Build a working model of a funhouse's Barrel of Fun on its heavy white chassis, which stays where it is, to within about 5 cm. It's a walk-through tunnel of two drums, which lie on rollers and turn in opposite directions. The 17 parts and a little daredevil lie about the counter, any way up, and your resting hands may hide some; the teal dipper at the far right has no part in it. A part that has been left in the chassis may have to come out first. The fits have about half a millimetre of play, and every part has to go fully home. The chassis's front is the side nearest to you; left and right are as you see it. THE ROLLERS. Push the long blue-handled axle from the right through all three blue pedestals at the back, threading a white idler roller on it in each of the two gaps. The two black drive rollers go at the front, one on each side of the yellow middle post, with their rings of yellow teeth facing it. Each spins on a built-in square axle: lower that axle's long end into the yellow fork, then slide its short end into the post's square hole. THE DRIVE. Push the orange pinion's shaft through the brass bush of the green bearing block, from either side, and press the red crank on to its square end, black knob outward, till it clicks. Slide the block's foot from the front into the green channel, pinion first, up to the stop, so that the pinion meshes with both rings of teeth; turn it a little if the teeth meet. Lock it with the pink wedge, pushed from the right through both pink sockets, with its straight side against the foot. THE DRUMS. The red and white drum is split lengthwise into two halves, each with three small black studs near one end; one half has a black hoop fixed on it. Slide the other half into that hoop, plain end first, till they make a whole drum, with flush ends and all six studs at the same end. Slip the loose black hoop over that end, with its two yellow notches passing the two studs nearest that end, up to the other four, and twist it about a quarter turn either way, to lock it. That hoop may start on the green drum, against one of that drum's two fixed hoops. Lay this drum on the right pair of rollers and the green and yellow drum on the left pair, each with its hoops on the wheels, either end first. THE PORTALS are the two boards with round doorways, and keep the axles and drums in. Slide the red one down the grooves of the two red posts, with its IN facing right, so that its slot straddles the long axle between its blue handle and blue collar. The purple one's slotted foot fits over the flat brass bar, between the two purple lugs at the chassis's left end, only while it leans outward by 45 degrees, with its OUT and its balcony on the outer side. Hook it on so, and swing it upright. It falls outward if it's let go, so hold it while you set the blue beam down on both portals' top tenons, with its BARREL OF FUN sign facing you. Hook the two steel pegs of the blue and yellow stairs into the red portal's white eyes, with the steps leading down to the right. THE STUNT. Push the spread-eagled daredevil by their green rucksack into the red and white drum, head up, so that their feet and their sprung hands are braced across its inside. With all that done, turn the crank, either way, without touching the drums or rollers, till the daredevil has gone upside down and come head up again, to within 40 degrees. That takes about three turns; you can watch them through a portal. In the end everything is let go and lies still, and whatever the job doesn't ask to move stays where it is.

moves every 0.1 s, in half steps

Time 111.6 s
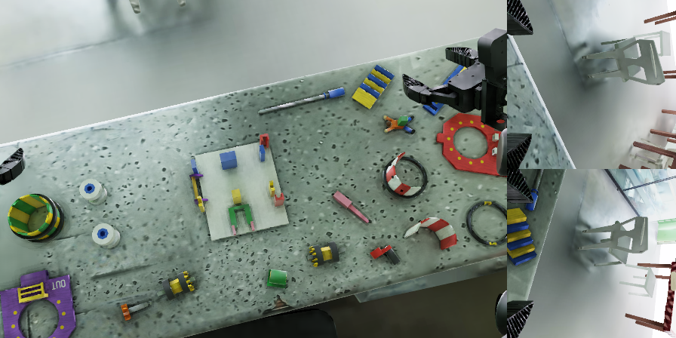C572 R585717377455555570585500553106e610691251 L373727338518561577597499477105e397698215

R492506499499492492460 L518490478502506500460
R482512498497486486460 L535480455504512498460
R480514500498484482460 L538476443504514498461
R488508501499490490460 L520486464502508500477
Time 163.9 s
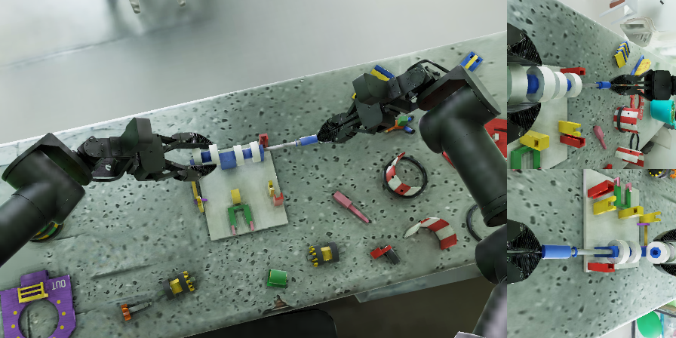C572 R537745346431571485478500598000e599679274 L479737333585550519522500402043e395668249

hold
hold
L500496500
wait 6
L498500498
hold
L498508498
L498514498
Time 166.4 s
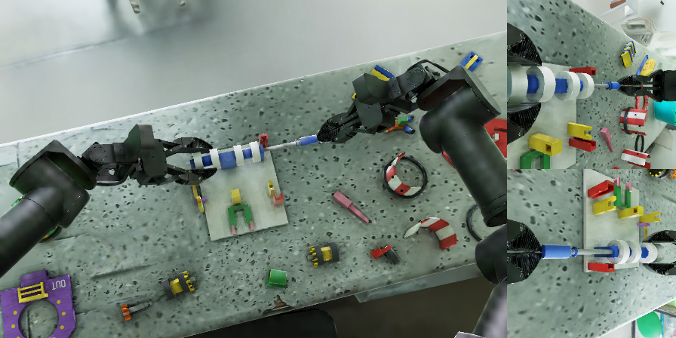C572 R537745346431571485478500598000e599679274 L479744333585549519522500403043e397672250

L500506496
L500506498
L500506498
L500506496
L500506496
L498506498
L498506496
L500506496
L500506498
L500506498
L500506496
L500506496
L498506498
L500506498
L500506496
L500506496
L498506498
L500506498
L500506498
L500506496
L500506496
L498506498
L500506498
L500508496
L501508494
L501508494
L500506496
L500506496
L500506496
L500506496
L500506496
L500504498
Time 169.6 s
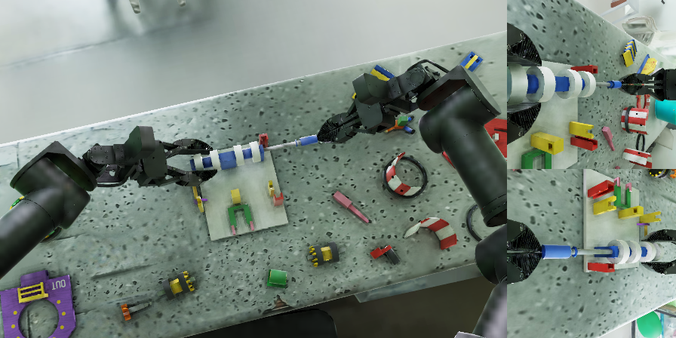C572 R537745346431571485478500598000e599679274 L479744332585549519522500402043e397672250

hold
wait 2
R500500500500498500500
R500502500
R492502499
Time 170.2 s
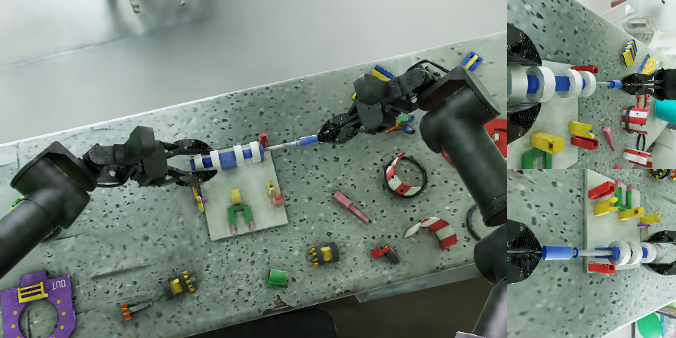C572 R537746346431571484478500597000e598679275 L479745332585549519522500402043e397672250

R486500499
R488498499
R490500497
R490500497
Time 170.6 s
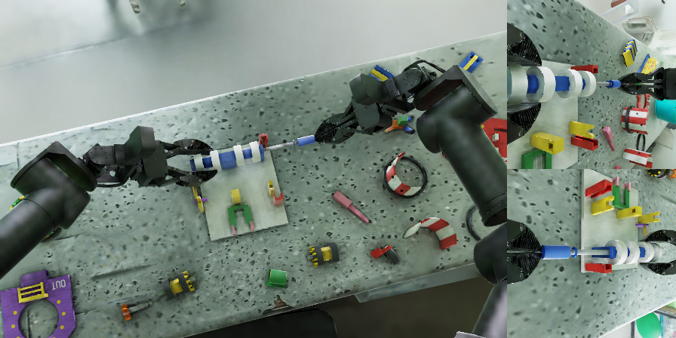C572 R536745345431571485478500597000e598679275 L479745332585549519522500402043e397672250

R490500497
R492500497
R492502497
R492502497
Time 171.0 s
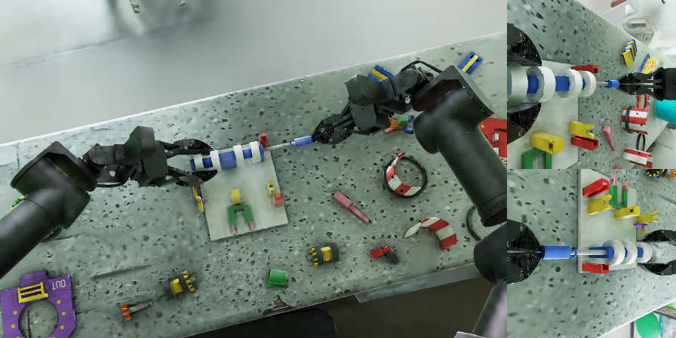C572 R534745345431571485478499597000e598679274 L479745332585549519522500402043e397672250

R488502497
R486500497
R488500497
R486502497
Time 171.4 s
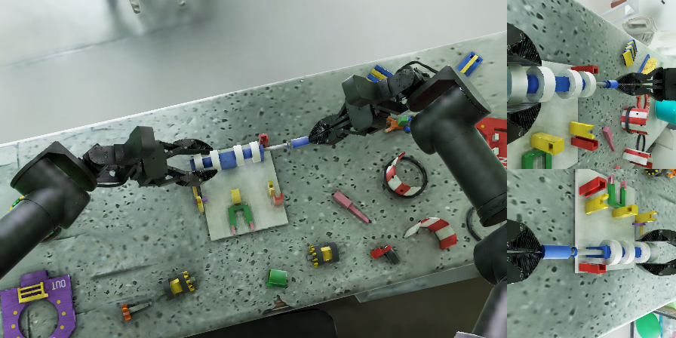C572 R532745345431571485478500598000e598680274 L479745332585549519522500402043e397672250

R484502496
R484502494
R484500494
R482500494
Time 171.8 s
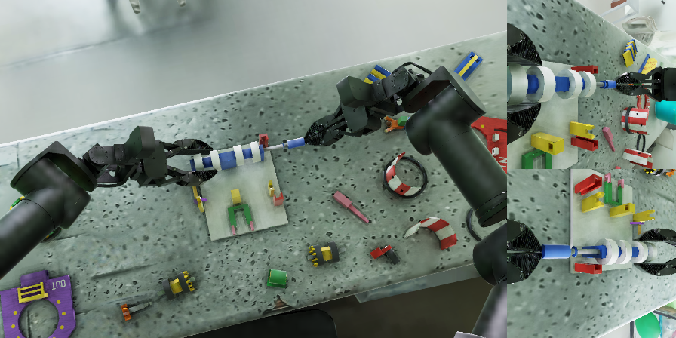C572 R530745344431571485478500598000e598680274 L479745332585549519522500402043e397672250

R486500497
R486502497
R484502494
R484500494
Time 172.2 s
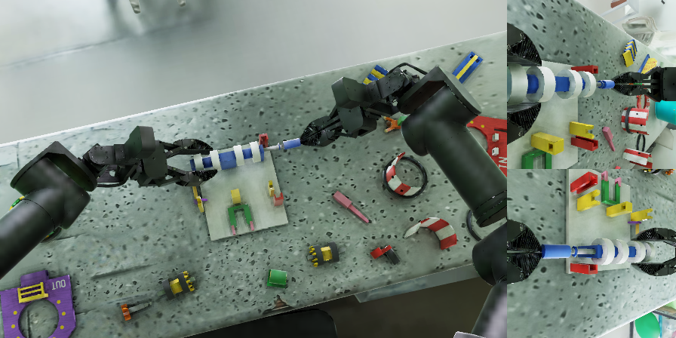C572 R528745344431571485478499598000e598680274 L479745332585549519522500402043e397672250

R484500494
R482502496
R484502494
R490500497
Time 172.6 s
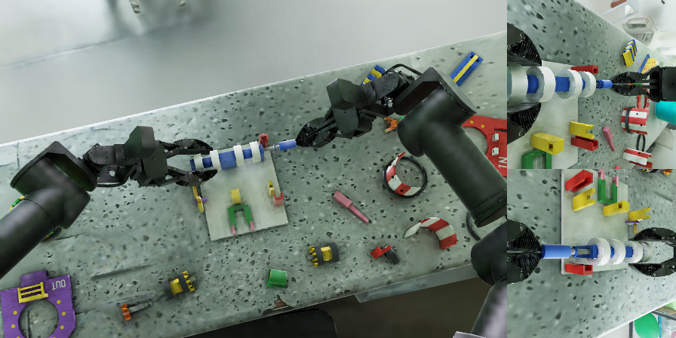C572 R525746343431571485478500597000e597680274 L479745332585549519522500402043e397672250

R494500497
R496500498
hold
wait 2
L500500500500500502514
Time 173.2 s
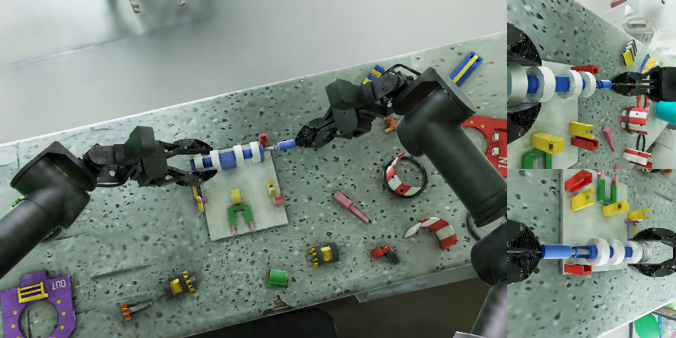C572 R525746343431571485478500597000e597680274 L479745332585550519522500402043e397672250

L500500500500500502513
L500500498500500500511
L498500502500500500505
hold
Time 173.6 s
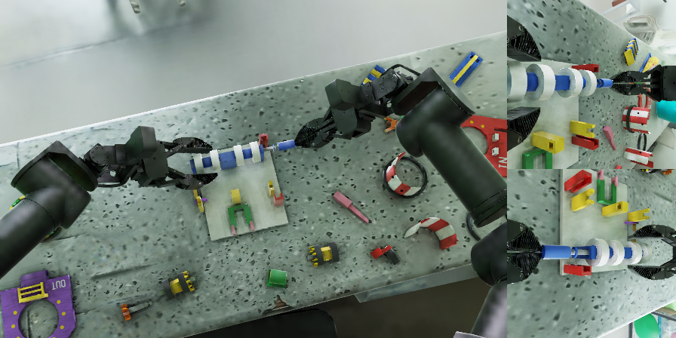C572 R525746343431571484477500597000e597680274 L479745332585550518522500402055e397672250

hold
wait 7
R494500499
R488500499
R486500497
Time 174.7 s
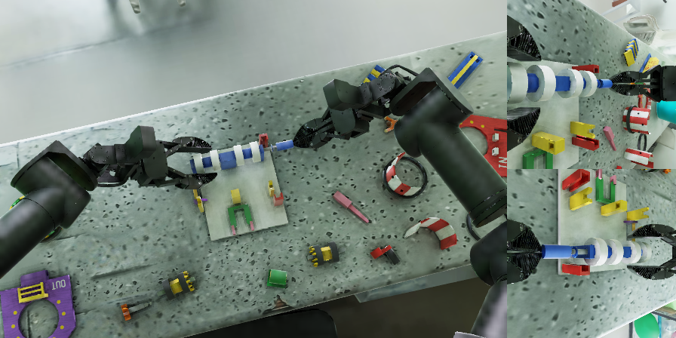C572 R524746343431571485478500598000e597681274 L479745332584550519522500402055e397672250

R488500497
R490500497
R490500497
R490500497
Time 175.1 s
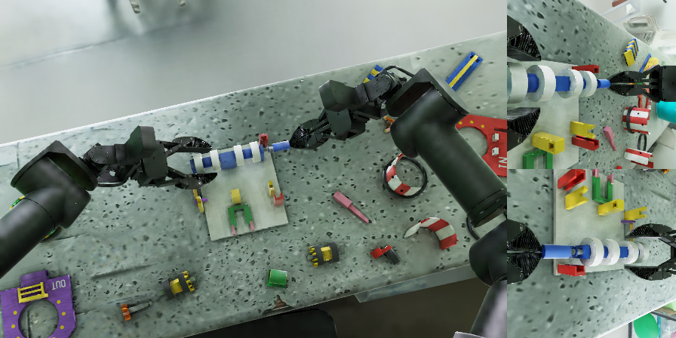C572 R522746342431571485478500598000e597681274 L479745332584550519522500402055e397672250

R490500497
R492500497
R492500497
R490500497
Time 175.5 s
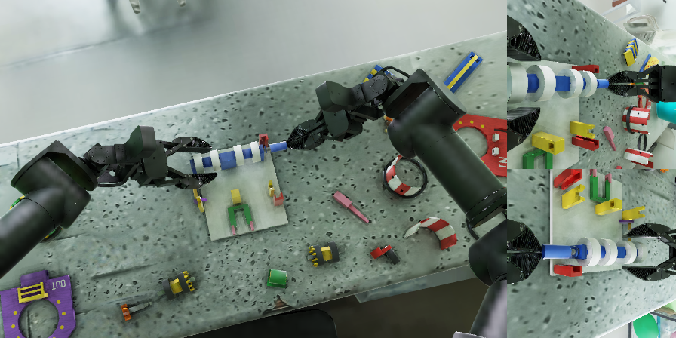C572 R520746342431571485478500598000e597681274 L479745332584550519522500402055e397672250

R490500497
R490500499
R494500499
R496498500
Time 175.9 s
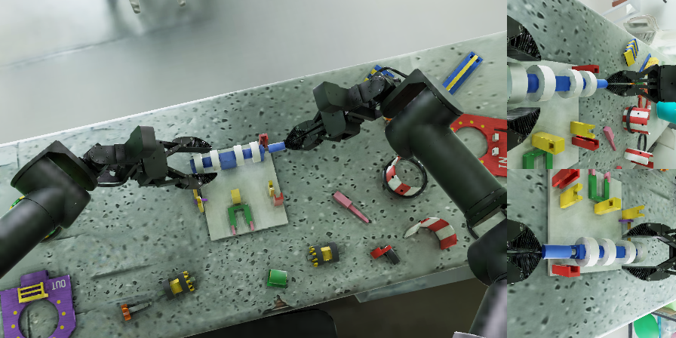C572 R519746342431571485478500598000e597681274 L479745332584550519522500402055e397672250

R496498500
R496498500
R496498500
R496498500
R496498500
R496498500
R516484504
R535468507
R531474511
R517488512
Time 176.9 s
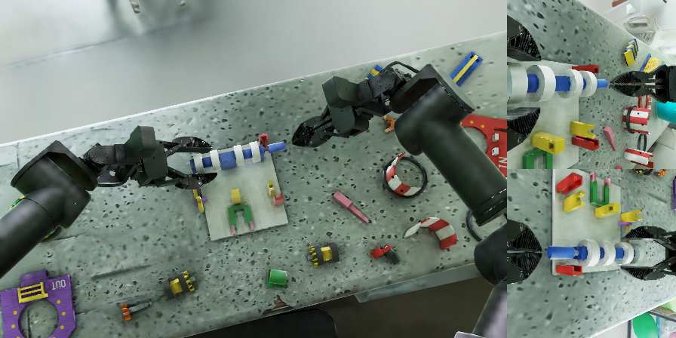C572 R523742342431571484477500597000e599679274 L479745332584550519522500402055e397672250

R506498503
R504498502
R504498502
R506498503
R506498503
R506498503
R490484483500498498540 L475484494
R474470461500496496540 L449470487
R467464451503494494540 L435464486
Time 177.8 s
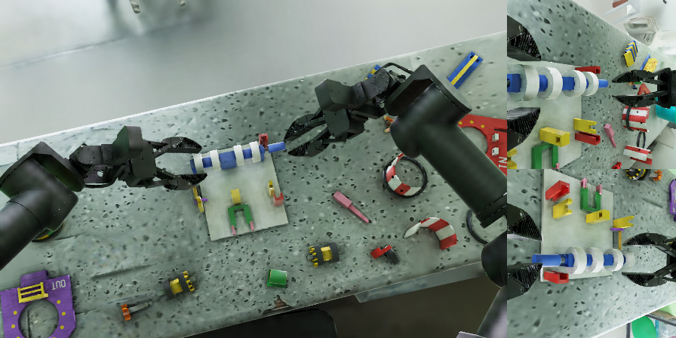C572 R519738337433572483476500597032e601678273 L472741330584550519522499402055e393670247

R481478466502494496536 L461474490
R479482466502494496525 L463474484500498502500
R474484455501496494514 L454468475497496506500
R465478446503494494505 L440464472497494510500
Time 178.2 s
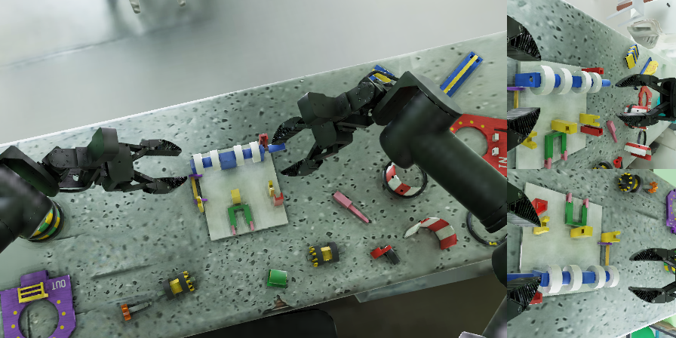C572 R512734329436574481472500596061e604677272 L463735326582553520524499403055e387664241

R479486466502496496500 L466474483499496506500
R477492464502496496500 L466476479499498508500
R472498455503496494500 L455474467497496512500
R461496442503494494500 L443464466497494514500
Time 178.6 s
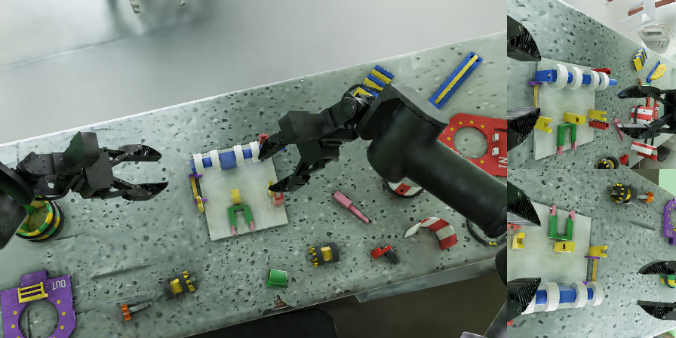C572 R506732320438576481469499595061e604677271 L454730321578559522527499404055e381658233

R477498464 L466476477497496508500
R476498461500496496500 L466474479497498508500e484488462
R468502453501496494500 L455472469497496512500
R455500441502492496500 L445462470499494512500
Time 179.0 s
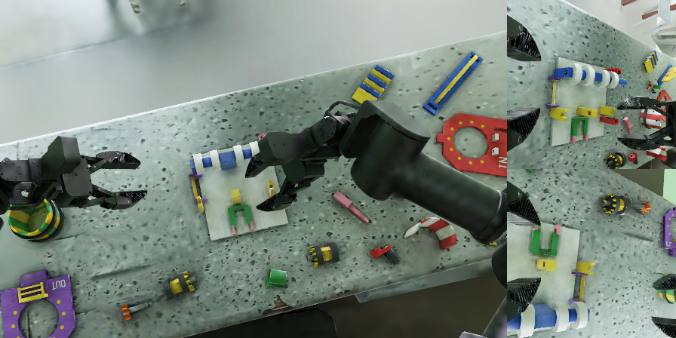C572 R499732310442578479466500594061e603678272 L445725316572565522530498405055e376654224

R471498465502496496500 L466474479499496508500
R473498465502496496500 L466472481499496508500
R466498457504496496500 L455468471497496510500
R457498442502494496500 L443462470497494512500
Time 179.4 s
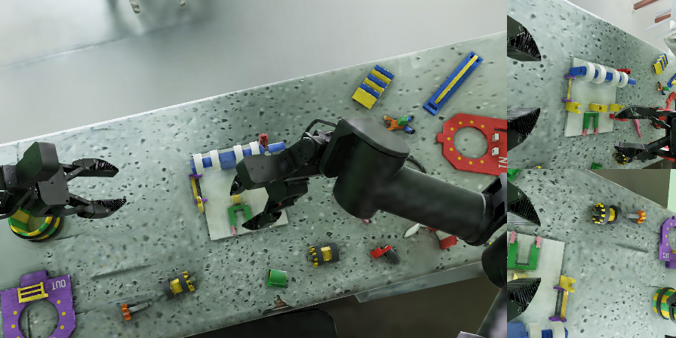C572 R492733301444580479463499593061e600679273 L436720310567570523534498406055e374650216

R473498463502496496500 L464474480499496508500
R473498465502494496500 L466472481499496508500
R466500457503496494500e467518509 L455468469497496512500
R455498443502494496500e459522512 L445462470499494514500
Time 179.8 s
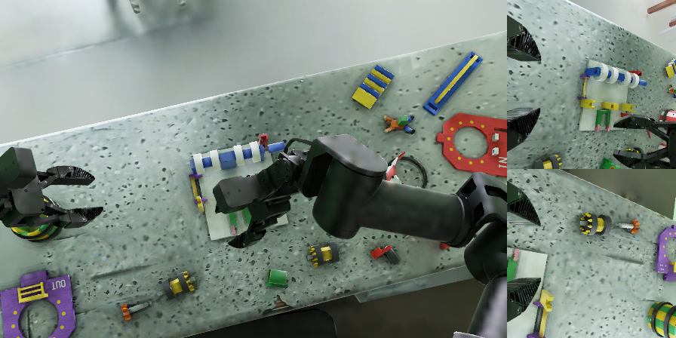C572 R485732292448582478460499592061e594682275 L427714304561576523537499407055e373647208

R472498459 L466474481499496508500
R473504463502496496500 L464474480499496508500
R466510457503496494500 L453468471497496512500
R459508444503492494500 L446464473497494512500
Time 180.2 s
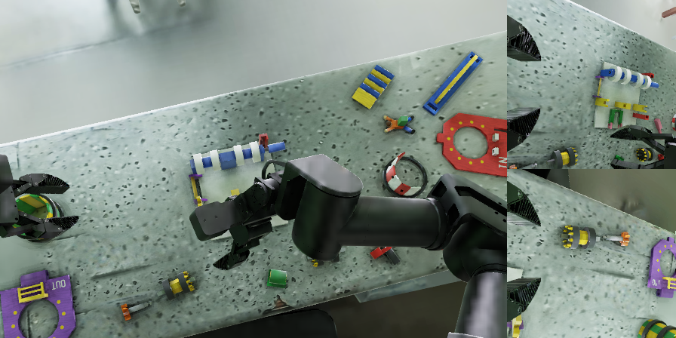C572 R478734282451584477457500590061e587685277 L418709299555580523540499408055e372645202

R475506465502496496500 L466474483499496508500
R479506472502496498500 L485488492
R480510476502498496500 L498496498
R480508474
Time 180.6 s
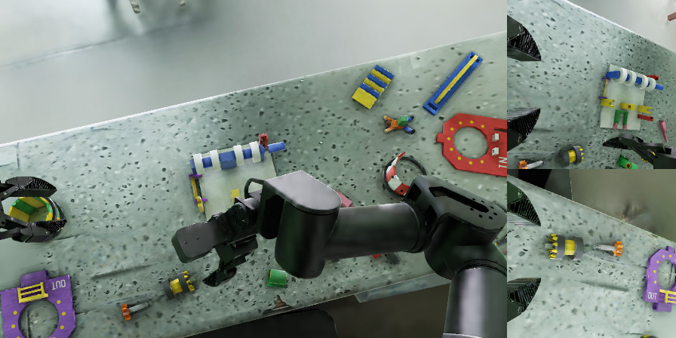C572 R474735275453585477455500589061e580687279 L415706297553582523541500409055e372644199

R484506482500498498500
R489506487500498498500
R493506491
R492504495502498498500
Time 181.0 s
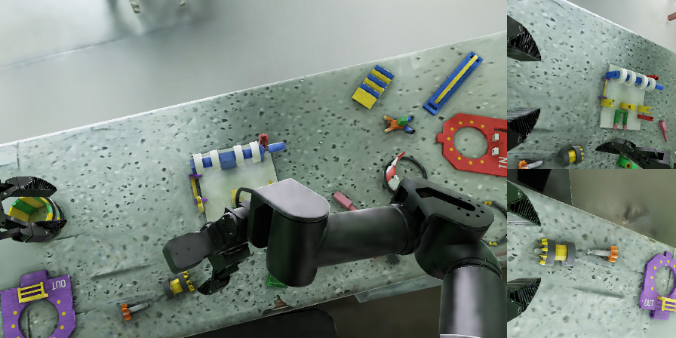C572 R471736272455586476453500588061e577688279 L415706298553582523541500409055e372644199

R493504493
R493504493
R495504493500500498500
R496504496
